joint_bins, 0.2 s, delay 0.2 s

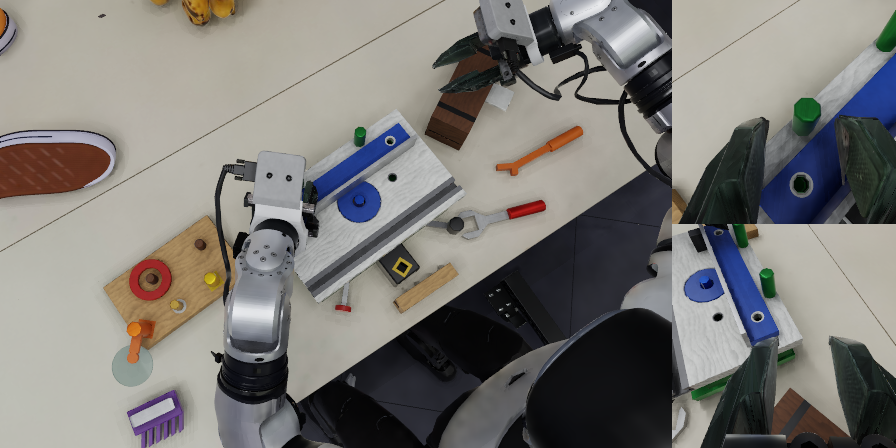R joints -69 -73 49 30 55 16 70, 359 -185 161, 37 76 -53, 90 -43 0, 29. L joints -60 37 -20 -7 -57 76 -2, 370 39 115, 56 -54 -63, -70 -72 0, 37. Camera 164 128 771, 20 -15 -97, -59 -81 1

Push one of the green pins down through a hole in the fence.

128 128 128 128 128 128 128 94 128 127 126 130 128 126 129 116
